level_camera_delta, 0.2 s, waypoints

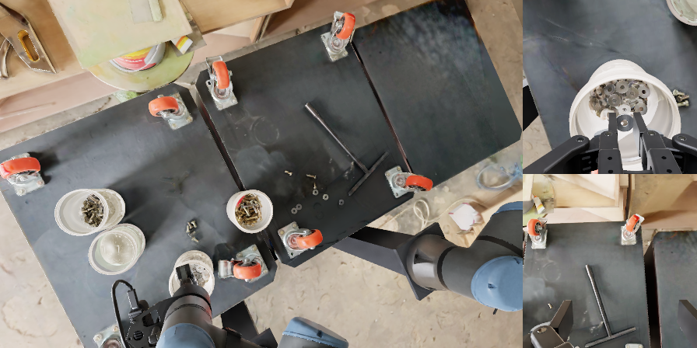R 533 268 168, -24 86 44, 90 3 44, 88. L -12 674 -206, 0 100 0, -28 0 96, 17. Camera 829, 22 97 7, 98 -22 0

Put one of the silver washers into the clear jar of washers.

L500515500500500500483
